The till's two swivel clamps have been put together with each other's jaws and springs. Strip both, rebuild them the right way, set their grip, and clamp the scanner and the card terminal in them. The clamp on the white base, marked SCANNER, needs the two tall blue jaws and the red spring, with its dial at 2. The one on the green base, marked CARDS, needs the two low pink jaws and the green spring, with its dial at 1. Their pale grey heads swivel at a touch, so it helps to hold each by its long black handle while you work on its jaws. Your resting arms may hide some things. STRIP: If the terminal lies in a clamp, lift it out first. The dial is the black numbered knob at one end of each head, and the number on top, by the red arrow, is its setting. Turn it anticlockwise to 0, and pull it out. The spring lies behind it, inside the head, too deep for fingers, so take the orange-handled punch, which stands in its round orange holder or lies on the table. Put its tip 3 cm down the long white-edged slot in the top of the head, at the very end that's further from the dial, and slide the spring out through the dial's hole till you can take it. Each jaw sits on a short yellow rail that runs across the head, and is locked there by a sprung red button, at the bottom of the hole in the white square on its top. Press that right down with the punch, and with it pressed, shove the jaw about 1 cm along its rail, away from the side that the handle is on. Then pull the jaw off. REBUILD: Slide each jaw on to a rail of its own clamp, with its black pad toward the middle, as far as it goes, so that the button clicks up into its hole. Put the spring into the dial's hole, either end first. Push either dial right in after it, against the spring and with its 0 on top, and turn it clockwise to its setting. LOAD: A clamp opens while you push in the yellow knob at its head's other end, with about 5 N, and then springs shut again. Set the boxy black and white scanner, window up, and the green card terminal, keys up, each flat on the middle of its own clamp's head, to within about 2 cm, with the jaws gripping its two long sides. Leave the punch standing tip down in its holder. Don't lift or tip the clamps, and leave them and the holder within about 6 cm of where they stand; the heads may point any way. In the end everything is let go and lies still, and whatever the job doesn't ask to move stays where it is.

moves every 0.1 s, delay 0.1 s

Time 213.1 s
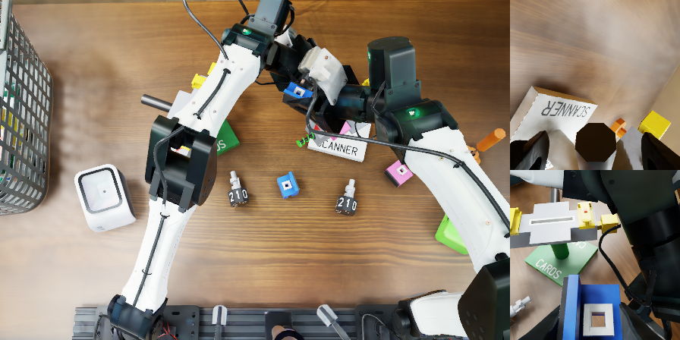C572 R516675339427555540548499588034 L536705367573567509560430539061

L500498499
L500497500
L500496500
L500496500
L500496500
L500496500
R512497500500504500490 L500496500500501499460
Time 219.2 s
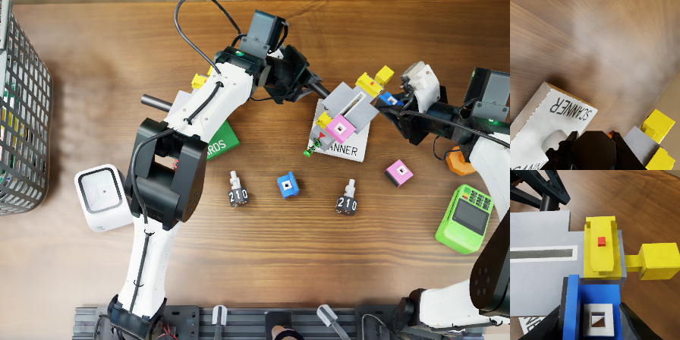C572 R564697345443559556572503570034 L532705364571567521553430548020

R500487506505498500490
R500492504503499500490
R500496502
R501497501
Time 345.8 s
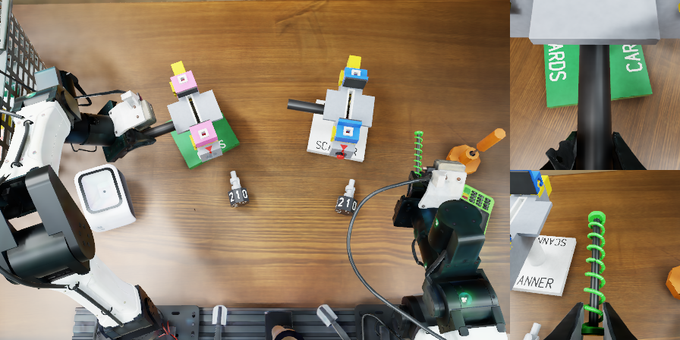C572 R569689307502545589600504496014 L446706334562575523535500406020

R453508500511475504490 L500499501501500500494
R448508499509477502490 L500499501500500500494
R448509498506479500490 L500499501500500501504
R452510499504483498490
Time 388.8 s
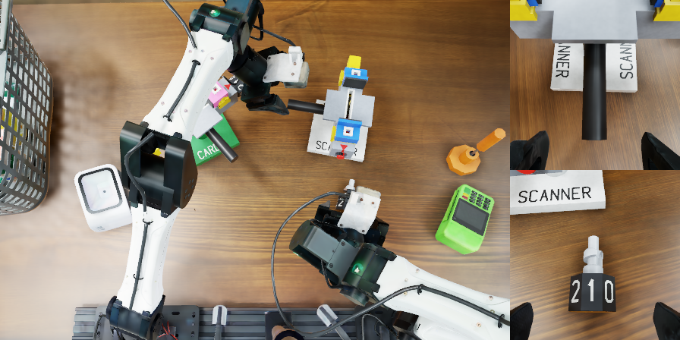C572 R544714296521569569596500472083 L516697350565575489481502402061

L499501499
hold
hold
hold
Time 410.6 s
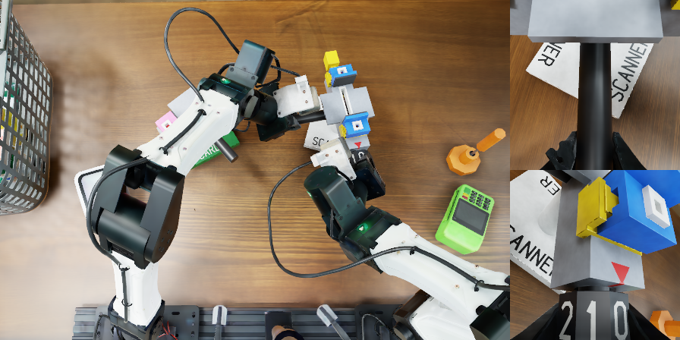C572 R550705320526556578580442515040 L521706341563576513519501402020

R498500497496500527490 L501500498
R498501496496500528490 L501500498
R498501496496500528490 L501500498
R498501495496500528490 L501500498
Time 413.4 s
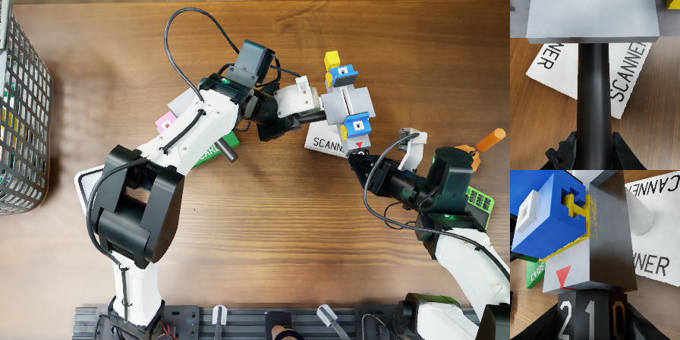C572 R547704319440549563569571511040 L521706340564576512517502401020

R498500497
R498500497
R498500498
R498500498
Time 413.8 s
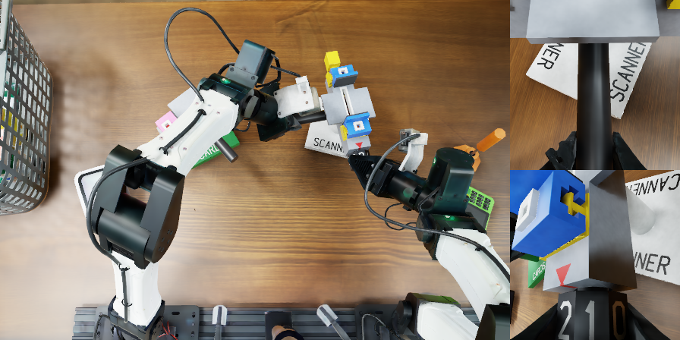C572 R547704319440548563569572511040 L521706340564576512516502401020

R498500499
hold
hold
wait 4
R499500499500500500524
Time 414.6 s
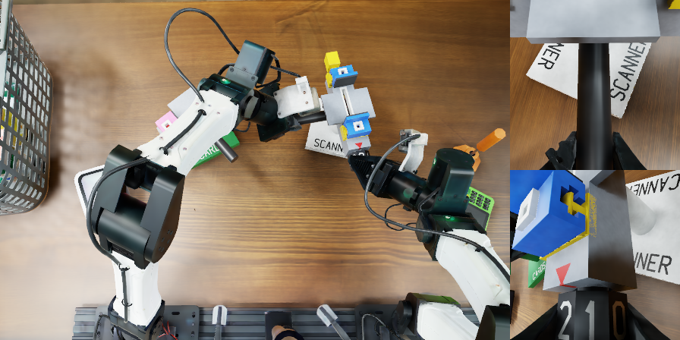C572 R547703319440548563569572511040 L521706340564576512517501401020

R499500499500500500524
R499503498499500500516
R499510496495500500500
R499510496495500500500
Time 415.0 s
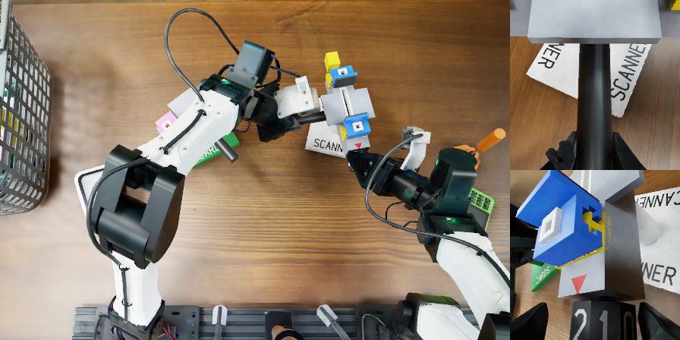C572 R547701320440546566570570514063 L521706340564576512517501401020

R500510497495500500500
R500507498497500500500
R500504498
R506495493
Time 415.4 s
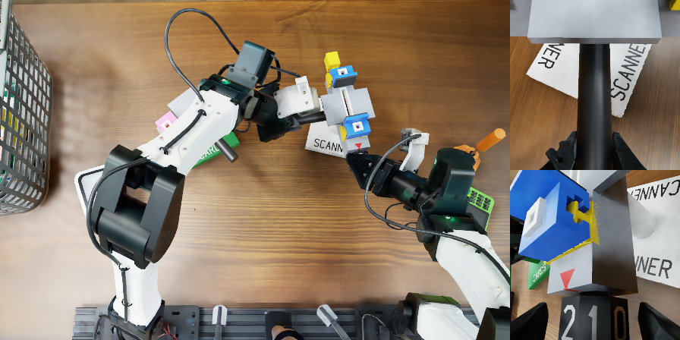C572 R548703319440548564569571512063 L521706340564576512517501401020

R511488487
R521478485503503500500
R527471486507505500500
R524473490507504500500
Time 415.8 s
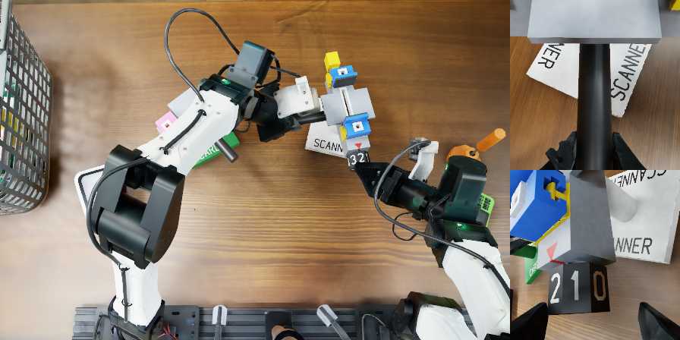C572 R554702313445552565570572502063 L521706340564576512517501401020

R526477490507506499500
R531480490506509499500
R533480491507511499500
R534481490507511499500
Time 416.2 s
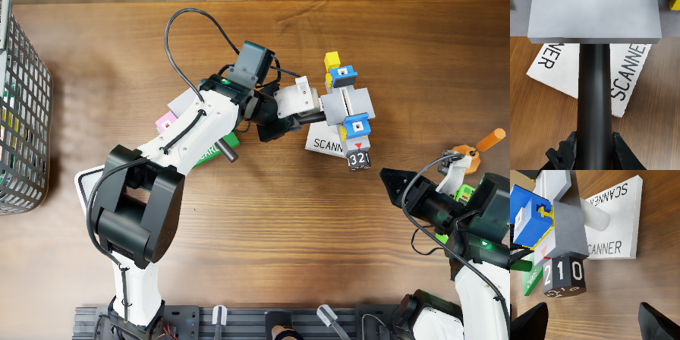C572 R565698308455552573570571493063 L521706340564576512517501401020

R535482489506512499500
R530482491506510498500
R526481494507508497500 L501499496500495500500
R523482494506507498500 L502499493500491500500
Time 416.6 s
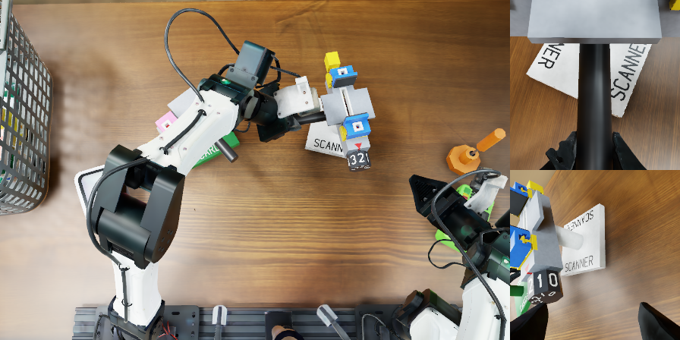C572 R577696304468551579567572481063 L521706340564576512518501402020

R515485497505503498500 L503500486499483500500
R506486501505499498500 L505500482499478500500
R500488503505497498500 L506501480498475501500
R499489502505498499500 L507500480498474501500
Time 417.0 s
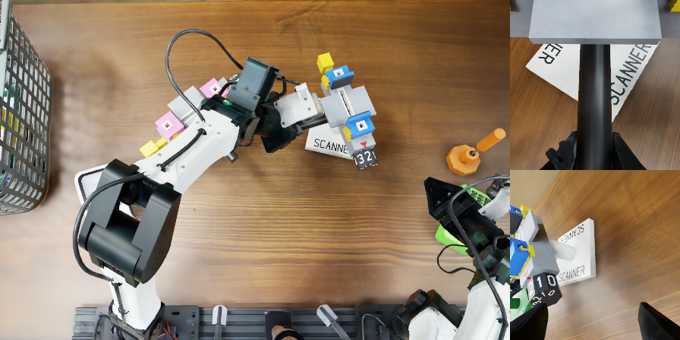C572 R581695303472551581567571479063 L522706336561575525536501407020

R499490502504498499500 L509500480498473501500
R499491502504498500500 L510501480499473501500
R500492502503498499500 L511501481499472500500
R500494501 L512501482499473500500
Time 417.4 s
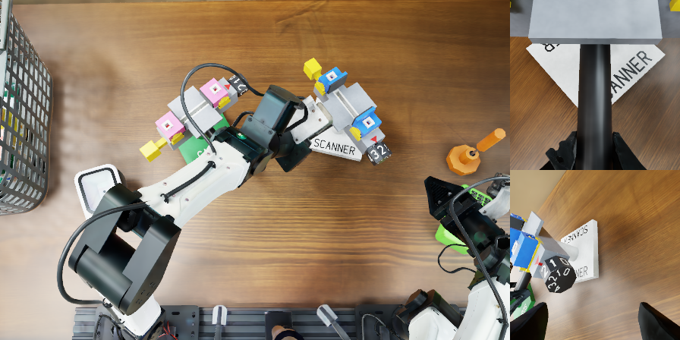C572 R581693303471549582568571481063 L526706330551576540560502420020

R500497501 L513500484499473500500
L514500485500473500500
L515500486500473500500
L516499488501473500500
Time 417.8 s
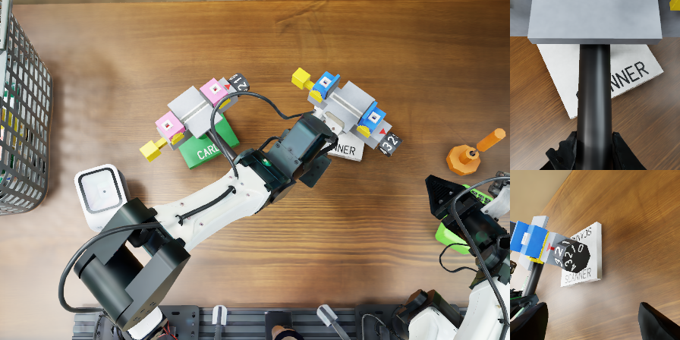C572 R581693303470548582568571483063 L531706325539576552580501440020

L517499492501472500500
L518499494501472500500
L519498495502472500500
L519498497502473500500
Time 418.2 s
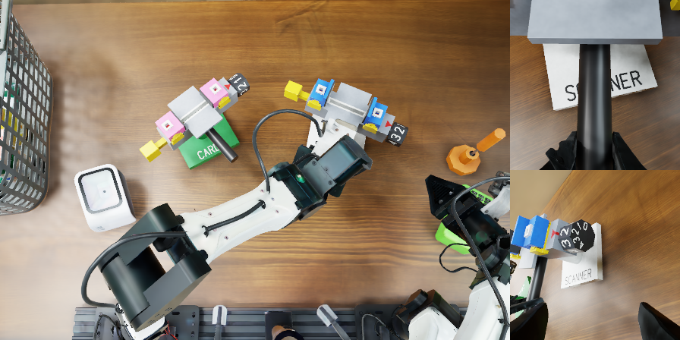C572 R581693303470548582568571483063 L537706321521577560594501466020

L514498499503479500500
L512498501504482500500
L511498501504484500500
L511498502504485500500
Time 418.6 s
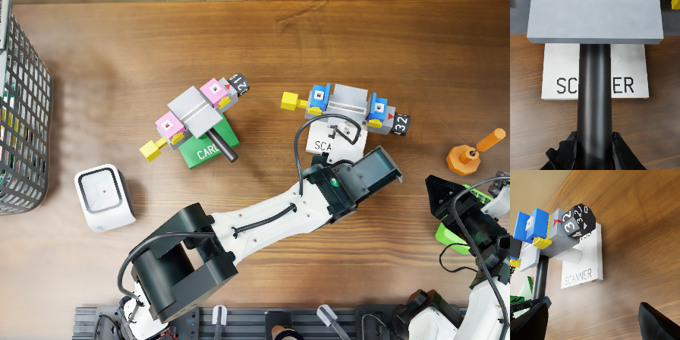C572 R581693303470548582568571483063 L541706320511578562598501482020

L510498502504485501500
L507498502504489501500
L508499502505489501500
L508499502505489501500
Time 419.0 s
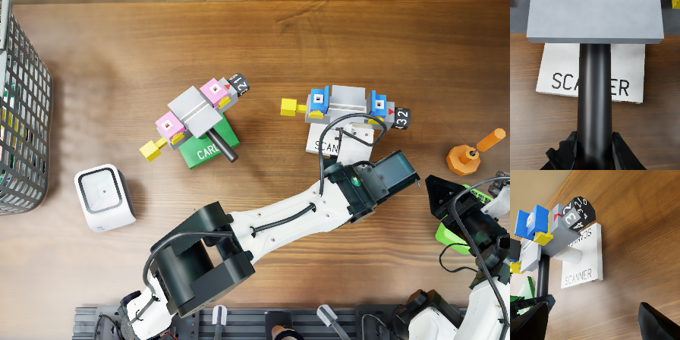C572 R581693303470548582568571483063 L543706320506578562600501490020

L508499502505489501500
L505499502505492501500
L503499502505495501500
L502499502505496501500
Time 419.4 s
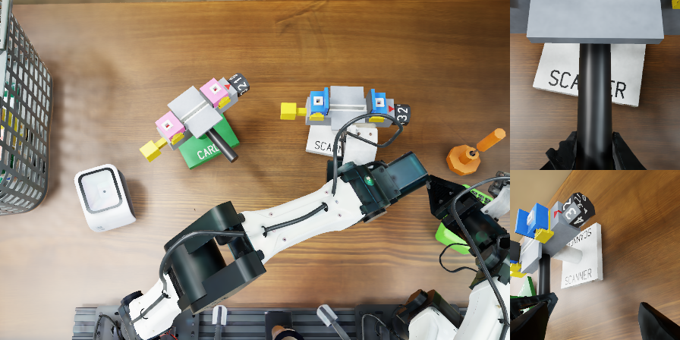C572 R581693303470548582568571483063 L545706320502578562600500496020

L501499502505496502500
L501499502505496502500
L501499502504497502500
L500499502504498502500
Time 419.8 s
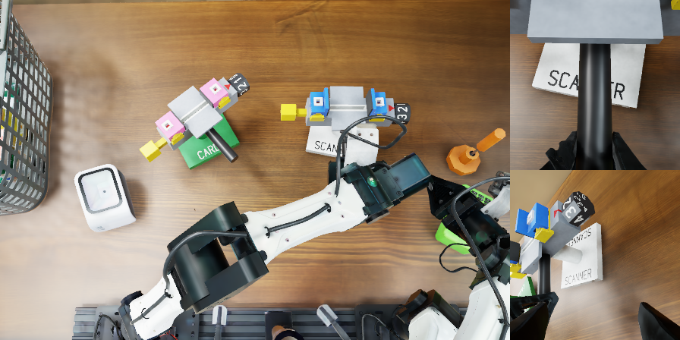C572 R581693303470548582568571483063 L546706320500577564600500499020

L499499502503499502500
L498499502
L498499502
L498499502
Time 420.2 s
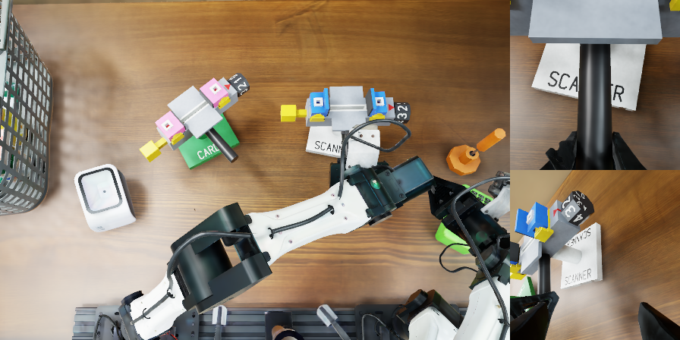C572 R581693303471548582568571483063 L546706320499576565600501500020

L498499502
L498499502
L498499502
L498499502
L498499502
L498499501
L498499502
L498499501500501501537
L498499501500501501537
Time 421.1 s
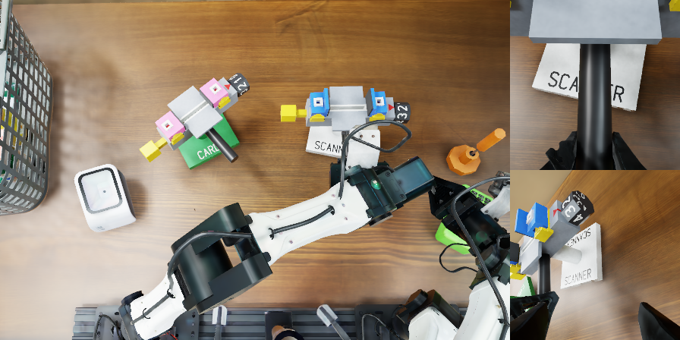C572 R581693303471548582568571483063 L546705320499575566600501499036

L497502501499500500520
L494504504
L494504504498498499500
L495504502498498499500
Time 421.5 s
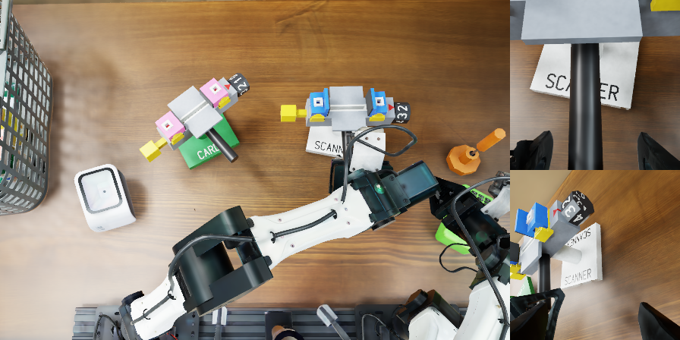C572 R581693303471548582568571482063 L547705319500574567600502498056

L495504502
L496504501
L497496494
L498487486
L498475482498505499506
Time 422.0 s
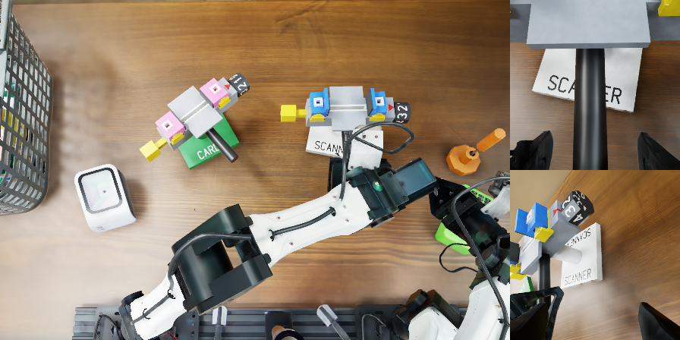C572 R581693303471548582568571483063 L545704319498575566600504499057

L502463482500509497506
L501463487500517498500
L497473492499524501500
L491485499498528505500
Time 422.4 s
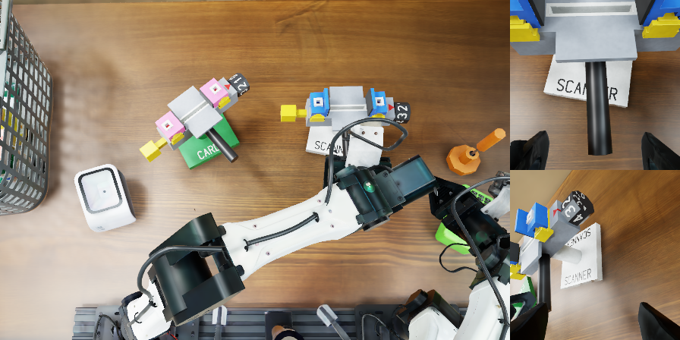C572 R581693303471548582568571482063 L545692317510574567599497489062

L485491505498530507500
L481492511498531507500
L480492511498532507500
L480494511498533506500
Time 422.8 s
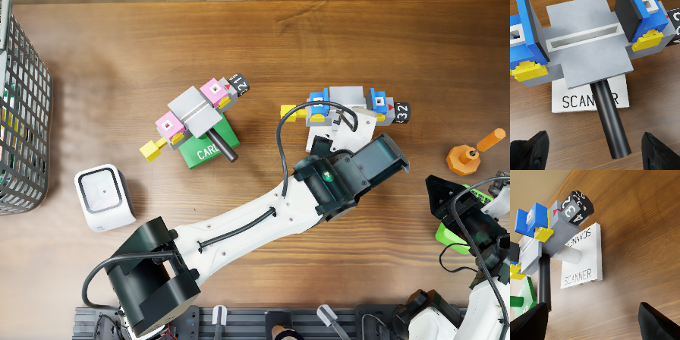C572 R581693303471548582568571482063 L537687323526574562593500462062

L481496512498534505500
L481499512498535505500
L481500512498536504500
L482502512499536502500
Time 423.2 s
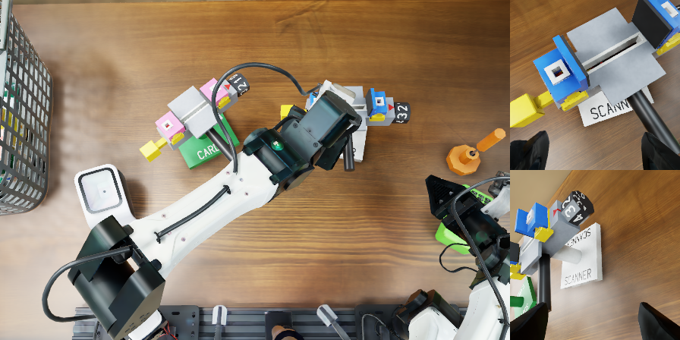C572 R581693303471548582568571482063 L528685331536576554582503442062

L483503511499537501500
L485506509499537501500
L487507509499537500500
L492508512500537499500
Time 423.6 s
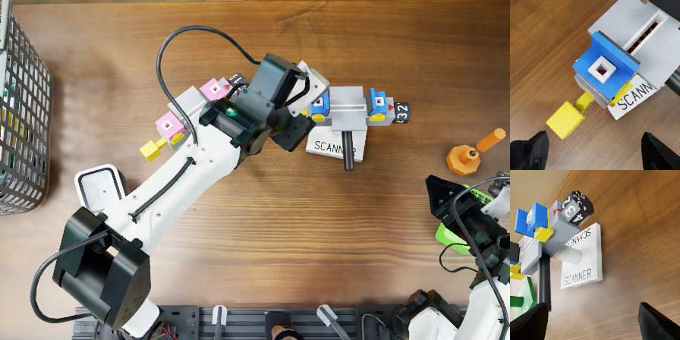C572 R581693303471548582568571482063 L517686337547578541562503422062

L495510514500536498500
L502510507500529498500
L504509505501527497500
L505508504501525497500
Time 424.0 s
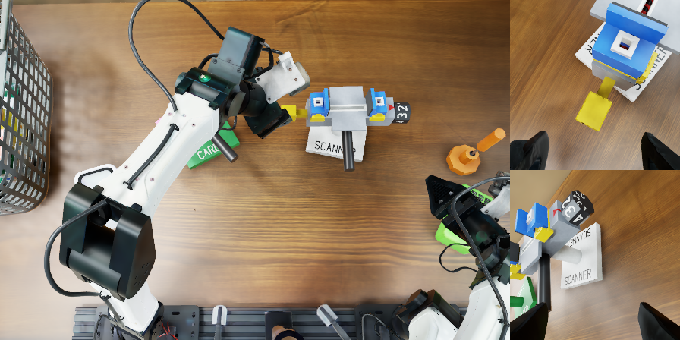C572 R581693303471548582568571482063 L512689341555580526540502409062

L502509507501523497500
L503511506500522497500
L505510504500520497500
L507509504501519496500
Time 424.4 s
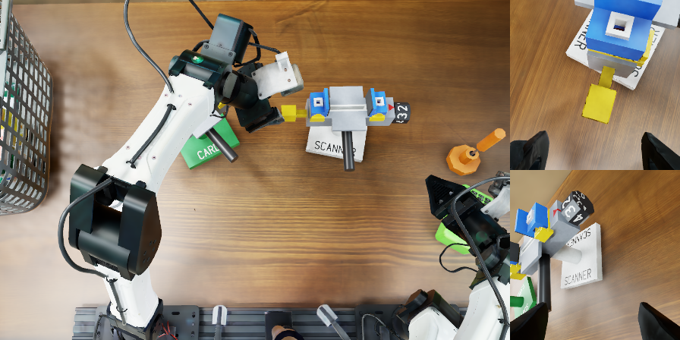C572 R581693303471548582568571482063 L509692343558580515523502403062

L506509503500517496500
L506507502500513496500
L506508502500513496500
L507509501499514496500
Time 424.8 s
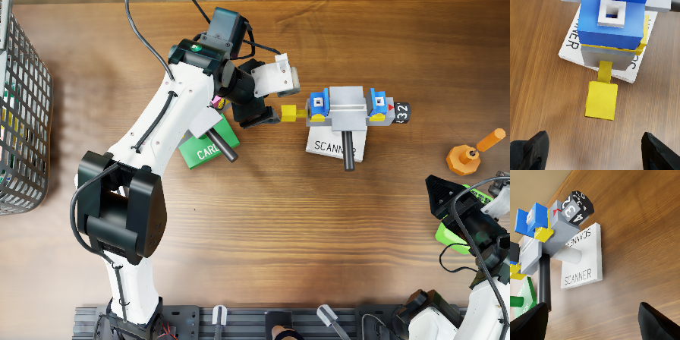C572 R581693303471548582568571482063 L509694344559580509511503401062

L507508501499512496500
L507507501499508496500
L507504500499505496500
L507503500498504497500
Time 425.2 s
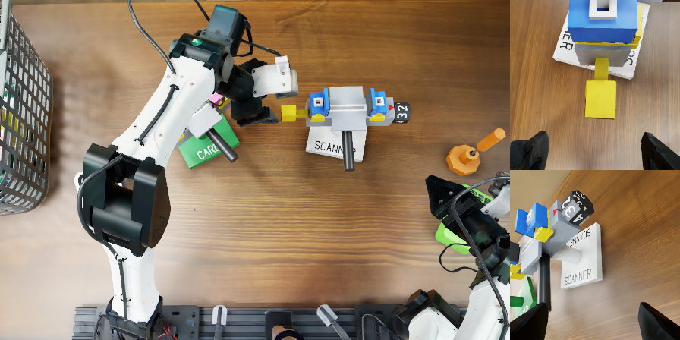C572 R581693303471548582568571482063 L509695344560580506504504400062

L507504499497503497500
L507503500497503497500
L505505499497502497500
L504503500
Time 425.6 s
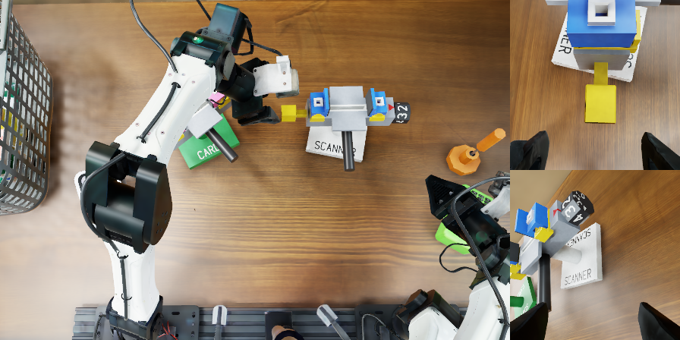C572 R581693303471548582568571482063 L510696344562579503502502400062

L502501499
hold
hold
hold
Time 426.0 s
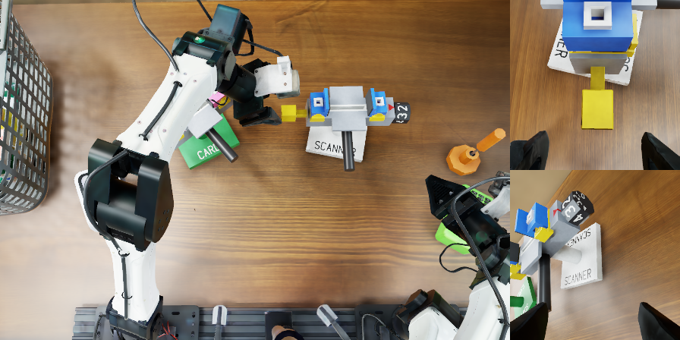C572 R581693303471548582568571482063 L511696344563578502501501400062

hold
L503507500
L506513499
L506514498
L507518494
L507521492496500501500
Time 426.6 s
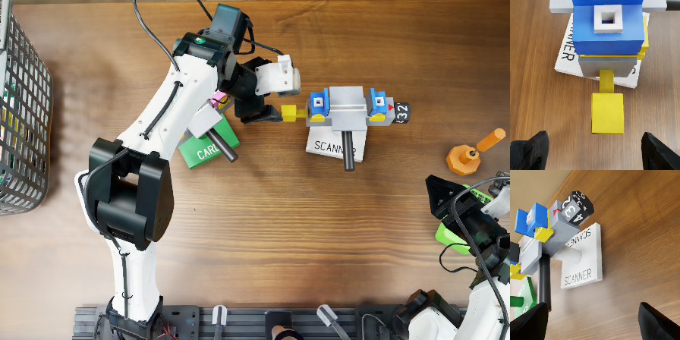C572 R581693303471548582568571482063 L511697346564577504501505400062

L508521492496500502500
L508518490496500502500
L509516490496500501500
L509516490497500502500
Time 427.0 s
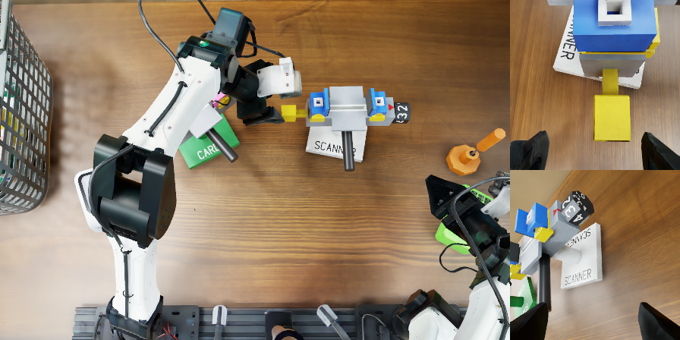C572 R581693303471548582568571482063 L513699346564577504501504400062

L509518490497500502500
L510519490496500502500
L507517490496500502500
L505514491496500502500
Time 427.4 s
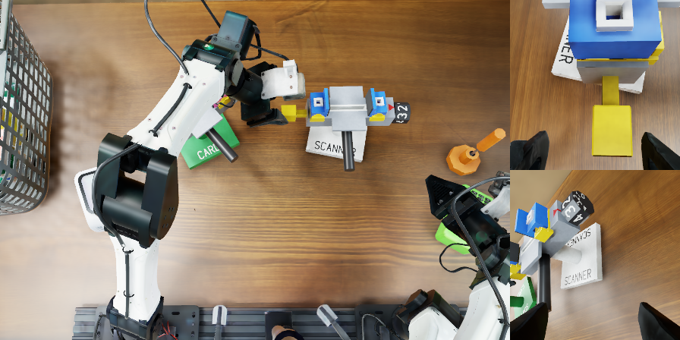C572 R581693303471548582568571482063 L514702346564577504501504400062

L504511491497500502500
L504510491497500502500
L504510491497500502500
L504510491497500502500
L503509493
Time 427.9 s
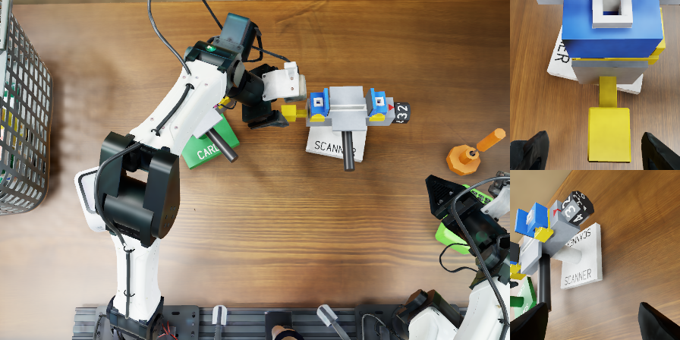C572 R581693303471548582568571482063 L515703345564577502501502400062

L501506496
L499504499
L499502500
hold
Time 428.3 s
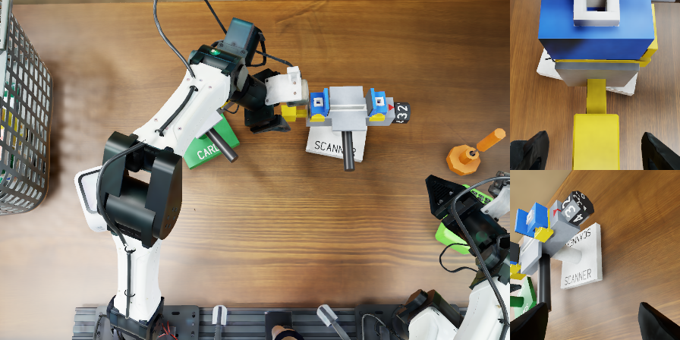C572 R581693303471548582568571482063 L515704344563578501501501400062

hold
hold
L500500500500500500460
L500500500500500500460
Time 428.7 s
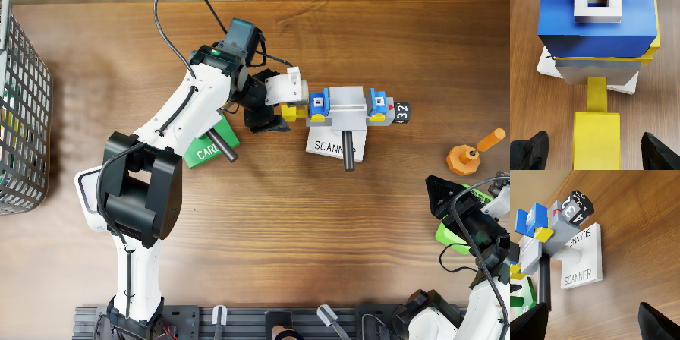C572 R581693303471548582568571482063 L515704344563578501501501400033

L500500500500500500479
hold
hold
hold
L500500500500500500507
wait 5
L500500495500496500500
L501500491500491500500
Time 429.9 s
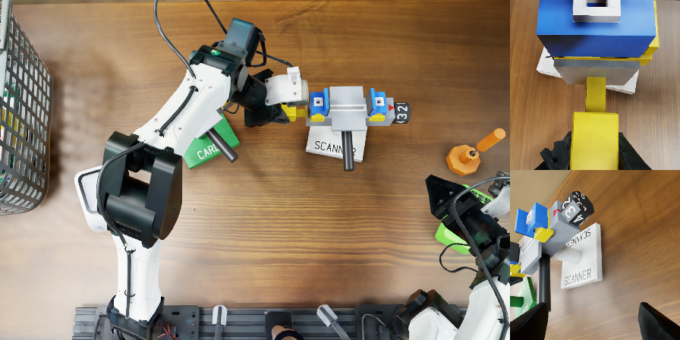C572 R581693303471548582568571482063 L515704344563577502501501400024

L502500483499483500500
L502501477498477501500
L503501474497474502500
L504501473496473503500
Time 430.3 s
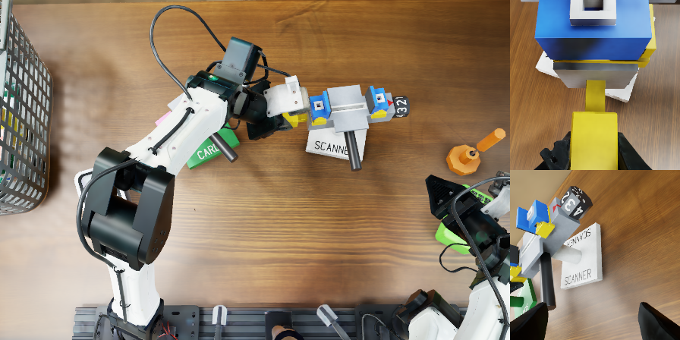C572 R581693303471548582568571482063 L517704338564575516520503402025

L507501474496472503500
L508501474496472502500
L509501475496472502500
L510501476497472501500
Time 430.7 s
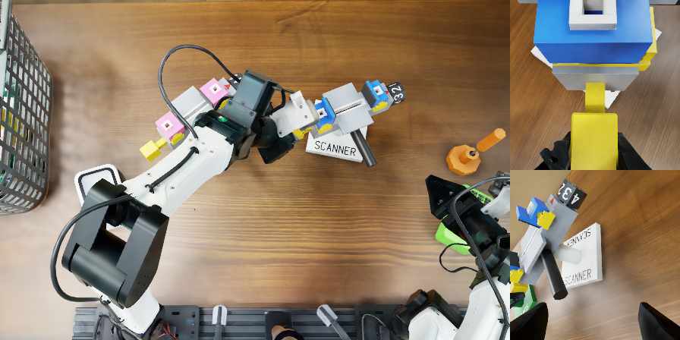C572 R581693303471548582568571482063 L520704331556577531546502411024

L512500477498472501500
L512500478498472501500
L514500481499472501500
L515500482499472500500
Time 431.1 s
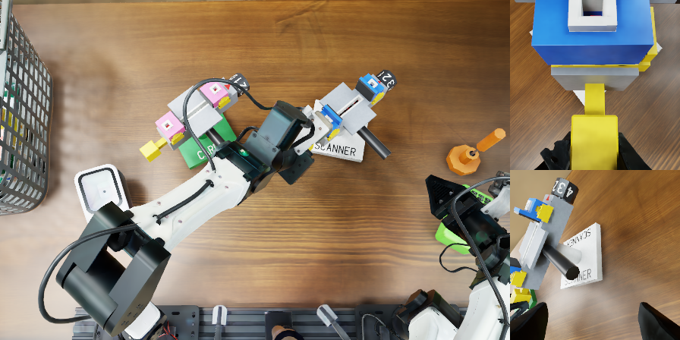C572 R581693303471548582568571482063 L525705324545578544569501428024

L516500484500472500500
L517499485500473500500
L519499489500473500500
L521498491500473500500
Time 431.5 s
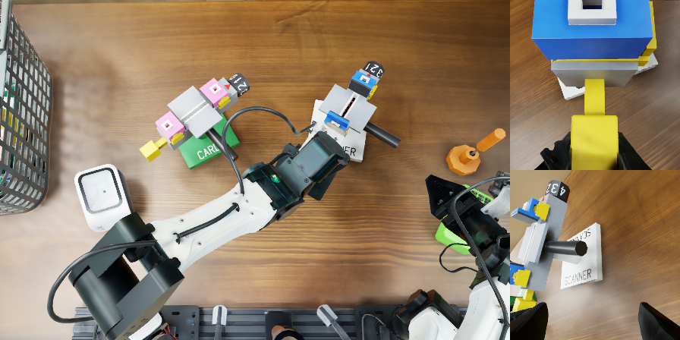C572 R581693303471548582568571482063 L531704319531578555587501450024

L522498494501473499500
L523498495501473499500
L519498497502478499500
L516498499502482498500
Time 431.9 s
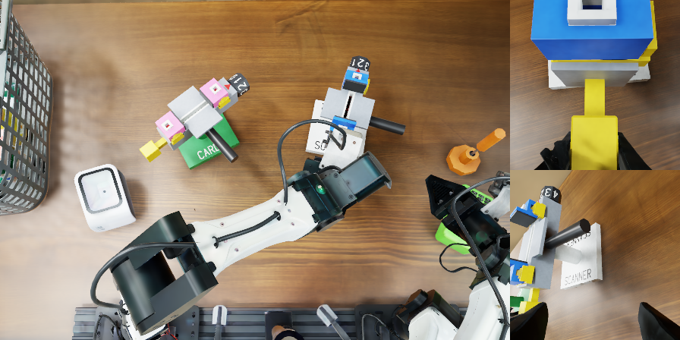C572 R581693303471548582568571482063 L538704316515578561597501475024

L509498500502489499500
L505498501501493499500
L502499501500497500532
L501499501500498500532
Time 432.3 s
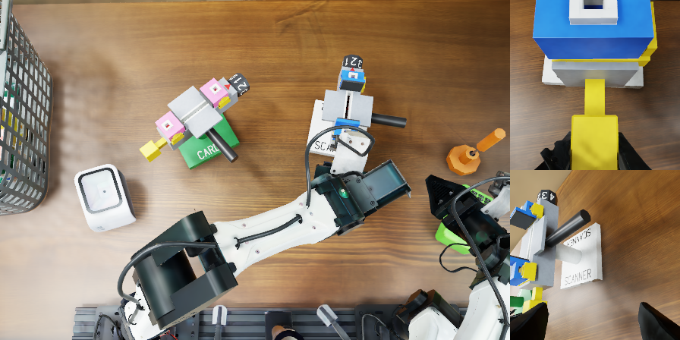C572 R581693303471548582568571482063 L540705315510578562598501483039

L502496502501499499517
L503492502
L502492502
L502492503
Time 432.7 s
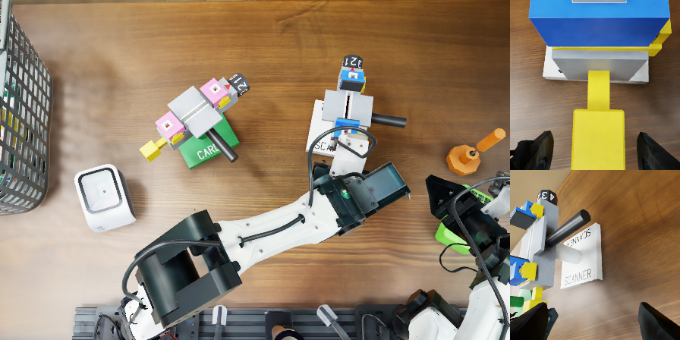C572 R581693303471548582568571482063 L540706315509578561599502483055

L502493503
L501494503
L499487496
L497479489
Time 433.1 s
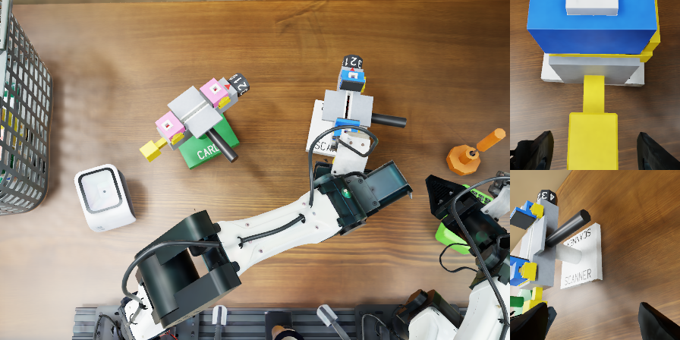C572 R581693303471548582568571482063 L540706315509579561599502483055

L490468486502496499540
L483458486504493497540
L485459494506493494527
R494501500501501497500 L477468499506492494508
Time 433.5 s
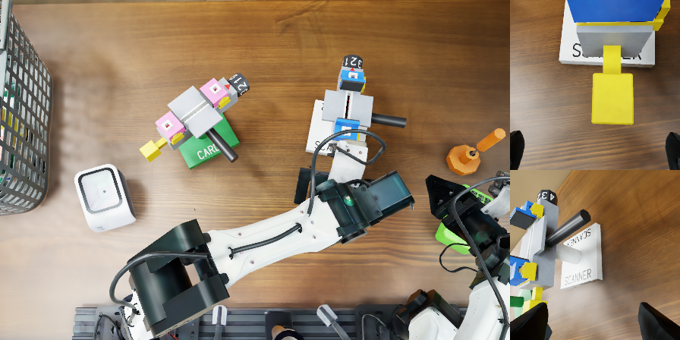C572 R581693303471548582568571482063 L536698309505579561599504486098

R489502501501501495500 L465481499505492497500
R485506500500501494500 L452491497503492500500
R488515497497502497500 L459496497502494501500
R486518497496504495500 L456497500502494501500
